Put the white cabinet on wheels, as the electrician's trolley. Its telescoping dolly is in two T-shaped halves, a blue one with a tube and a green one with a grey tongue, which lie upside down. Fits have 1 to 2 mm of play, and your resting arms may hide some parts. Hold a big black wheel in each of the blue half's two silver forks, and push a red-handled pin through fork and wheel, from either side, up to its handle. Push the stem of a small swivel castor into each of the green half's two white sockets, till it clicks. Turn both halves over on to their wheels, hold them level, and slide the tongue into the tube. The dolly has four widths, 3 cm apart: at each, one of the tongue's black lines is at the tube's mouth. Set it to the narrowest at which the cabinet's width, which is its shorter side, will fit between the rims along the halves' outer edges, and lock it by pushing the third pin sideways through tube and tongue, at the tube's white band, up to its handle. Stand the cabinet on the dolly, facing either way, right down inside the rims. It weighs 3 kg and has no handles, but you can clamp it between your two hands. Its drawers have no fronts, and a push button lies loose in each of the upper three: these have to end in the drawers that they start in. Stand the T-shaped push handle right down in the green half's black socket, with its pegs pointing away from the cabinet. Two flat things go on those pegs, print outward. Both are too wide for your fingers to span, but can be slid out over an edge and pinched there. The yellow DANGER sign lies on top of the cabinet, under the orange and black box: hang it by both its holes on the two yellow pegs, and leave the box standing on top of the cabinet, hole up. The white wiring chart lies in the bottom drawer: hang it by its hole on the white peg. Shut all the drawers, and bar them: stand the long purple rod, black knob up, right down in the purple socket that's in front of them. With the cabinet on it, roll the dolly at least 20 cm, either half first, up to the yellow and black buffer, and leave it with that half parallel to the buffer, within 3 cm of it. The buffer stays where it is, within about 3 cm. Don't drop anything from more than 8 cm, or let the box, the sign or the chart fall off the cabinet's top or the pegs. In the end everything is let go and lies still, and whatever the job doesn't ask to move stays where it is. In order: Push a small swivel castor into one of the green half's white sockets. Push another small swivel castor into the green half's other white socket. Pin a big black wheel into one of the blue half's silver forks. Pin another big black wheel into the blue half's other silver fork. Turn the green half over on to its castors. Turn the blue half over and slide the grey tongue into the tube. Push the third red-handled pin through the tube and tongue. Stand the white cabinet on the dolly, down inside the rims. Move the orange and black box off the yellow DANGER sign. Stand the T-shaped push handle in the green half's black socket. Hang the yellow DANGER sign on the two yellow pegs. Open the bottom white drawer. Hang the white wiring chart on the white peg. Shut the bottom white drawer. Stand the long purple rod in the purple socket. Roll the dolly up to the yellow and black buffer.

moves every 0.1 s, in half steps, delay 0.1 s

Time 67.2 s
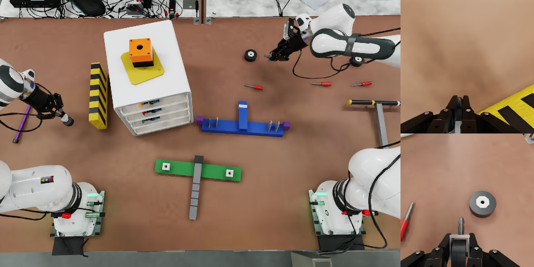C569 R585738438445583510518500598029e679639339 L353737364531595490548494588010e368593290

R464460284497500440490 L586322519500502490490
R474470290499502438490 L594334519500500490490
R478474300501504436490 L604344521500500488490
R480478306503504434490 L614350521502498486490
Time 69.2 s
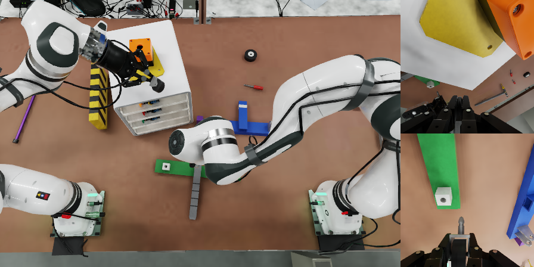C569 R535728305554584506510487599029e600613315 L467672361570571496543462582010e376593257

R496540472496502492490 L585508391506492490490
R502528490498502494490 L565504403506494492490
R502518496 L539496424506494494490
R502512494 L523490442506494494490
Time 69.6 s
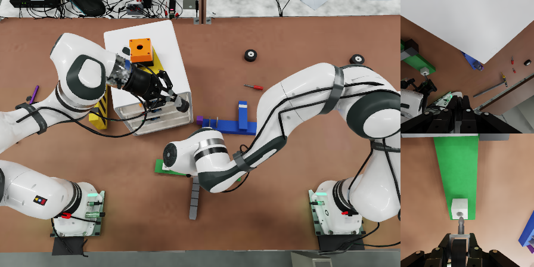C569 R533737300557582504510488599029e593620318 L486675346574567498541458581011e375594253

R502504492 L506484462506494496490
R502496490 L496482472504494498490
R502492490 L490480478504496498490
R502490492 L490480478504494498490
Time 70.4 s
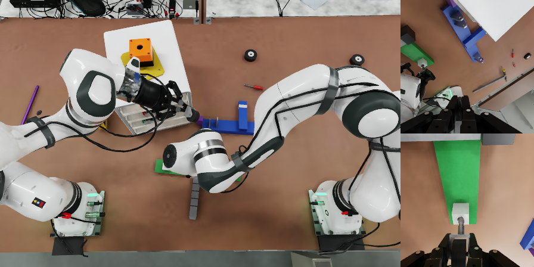C569 R533739299557582504510488599029e592621318 L493675338576565499539456581011e374595251

R506492498 L478482490504494500490
R506492498 L476484492504494500490
R506492498 L476484492502494500490
R504492498 L478484490502494500490
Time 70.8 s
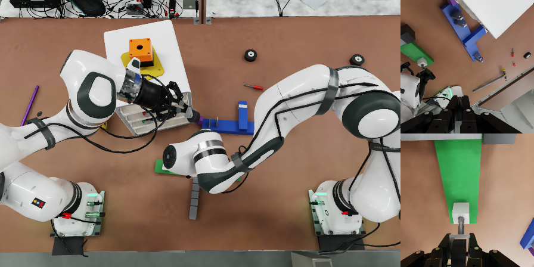C569 R533738299558582504510488599029e592621318 L493675337576565499539455581011e373595250

R504494498 L480482492
R502496500 L484480494
R502496500 L490482494
R502496502 L496488496
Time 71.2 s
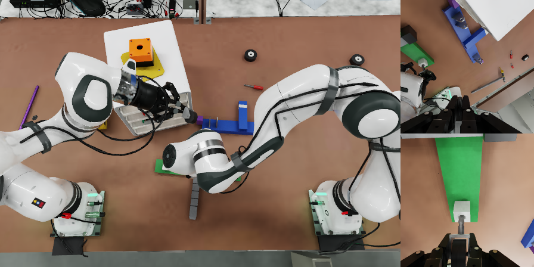C569 R533738299558581503510489599029e592621318 L491673337576565501537455582011e372596247

R502496502 L500496498
R502496502
R502496502 L504504500
L504504500
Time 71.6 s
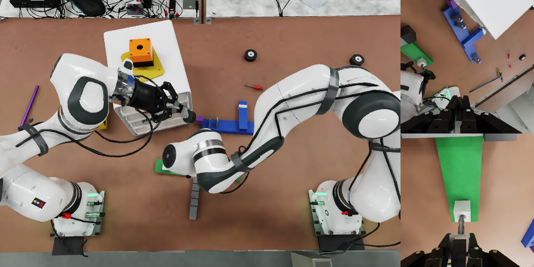C569 R533738299558581503510489599029e592621318 L490672336577564503536454581011e371597244

L504504502
L504504502
L504504504
R502504500 L504504504
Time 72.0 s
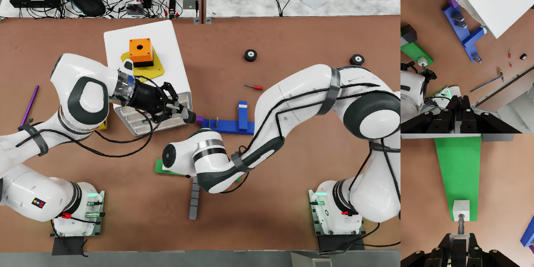C569 R533737299558581504510488599029e592621318 L490672336577564502536454581011e371597244

R502504500 L504504506
R502504500 L504504506
R502502500 L504502506
L504500506
L504498504
L502496504
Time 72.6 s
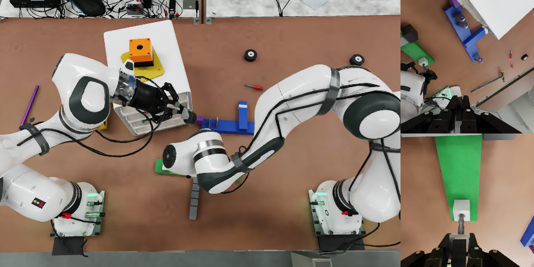C569 R533737299558581504510488599029e592621318 L490673336576564501536455582011e371597245

L500498504
L498498504
L498500504
L498500502
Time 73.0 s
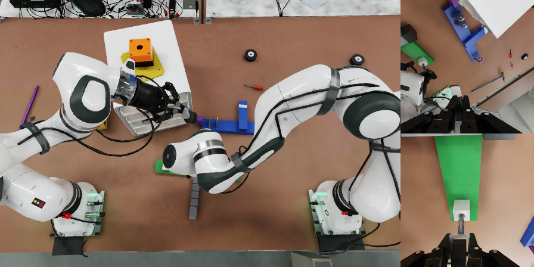C569 R533737299558581504510489599029e592621317 L491672336576565501537455581011e371597246

R496500502498498486490
R492498504498494472490
R484498502498492460490
R472504494494492454490
R466514486492496450490
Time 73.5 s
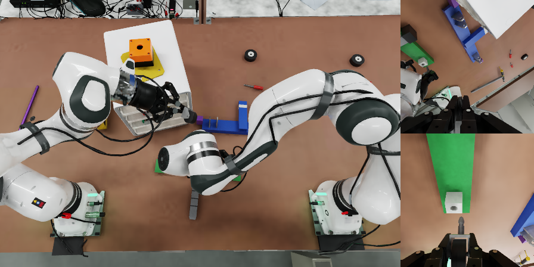C569 R535734302567573509503485599029e587624314 L491672336576565501537455581011e371597246

R466524488490498448490
R468532492492498446490
R470534496492498446490
R476536498496500462490
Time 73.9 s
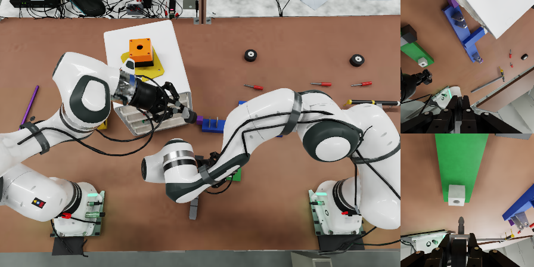C569 R532732300582555512494487599029e574637309 L491672336576565501537455581011e371597246

R480538502498504476490
R488534508500504488490
R494524516500504492490
R498520516502502494490
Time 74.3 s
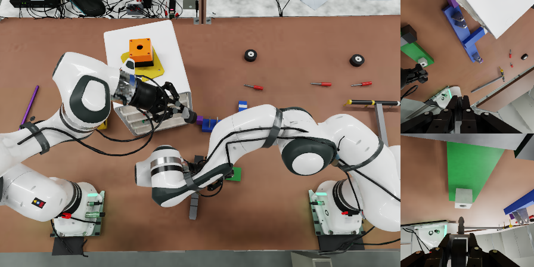C569 R530734298588546510493490599029e566649304 L491672336576565501537455581011e371597246

R500522514502500494490
R502526508
R502526502
R502520496
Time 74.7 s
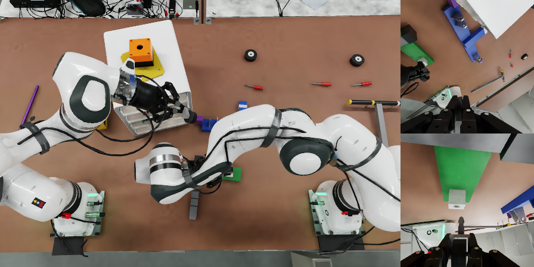C569 R529734301589545511494489599029e566651304 L491672336576565501537455581010e371597246

R500510494
R498500494
R498494496
R498490498
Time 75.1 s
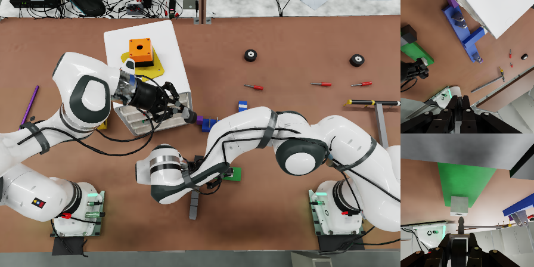C569 R530737300590543510493491599029e565655305 L491672336576565501537455581010e371597246

R500492500
R502496502
R504496504
R504496504
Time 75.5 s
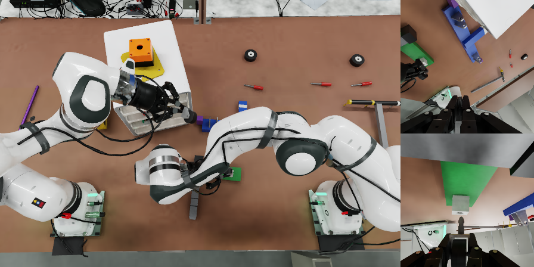C569 R529737300589544510494491599029e565655304 L491672336576565501537455581010e371597246

R504496502
R504496502
R504496502
R504496502
R504498502
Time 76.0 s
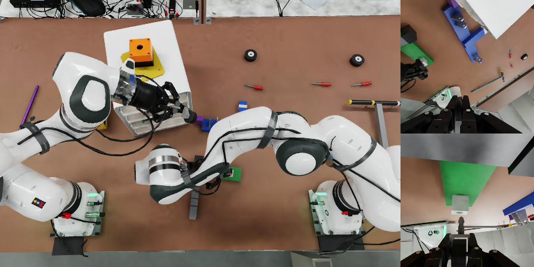C569 R529736300589544510494490599029e565654304 L491672336576565501537455581010e371597246

R504500502
R504500502
R502502502
hold
